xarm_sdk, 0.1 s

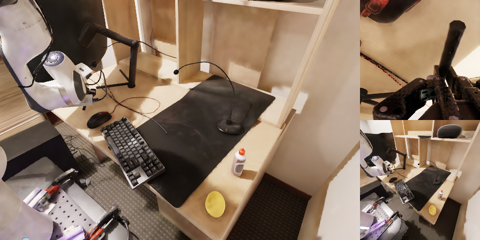R 470 387 74, 35 42 -84, -70 71 6, 13. Camera 89 -464 619, 61 45 -65, 58 -81 -1
arm.set_servo_cartesian([469.9, 387.1, 74.3, 175.7, 33.1, -137.4])
arm.set_gripper_position(129)

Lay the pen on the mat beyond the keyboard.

arm.set_servo_cartesian([464.8, 382.0, 82.8, 175.8, 32.9, -137.2])
arm.set_gripper_position(3)
